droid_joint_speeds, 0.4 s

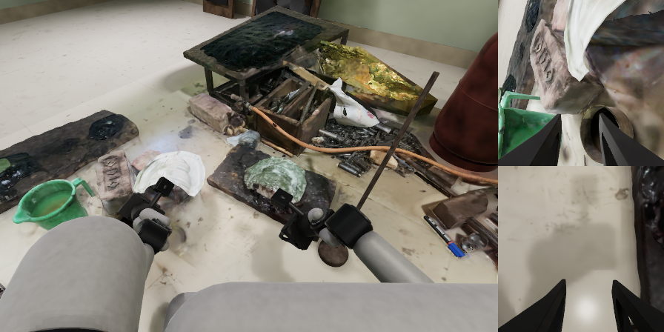R joints 14 34 -32 -134 -21 65 -37, 400 -39 133, 29 41 -86, 81 -58 0, 39. L joints 22 30 2 -112 -24 41 4, 493 392 133, 73 47 -50, -9 -65 -75, 31. Torso joints 23. Base. Camera 62 61 741, 69 1 -72, 1 -100 0

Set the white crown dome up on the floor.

[0.00, 0.00, 0.00, 0.00, 0.00, 0.00, 0.00, 0.55, -0.05, -0.08, -0.11, 0.18, -0.58, 0.02, 0.07, 0.64, 0.000, 0.000, 0.000, 0.000]
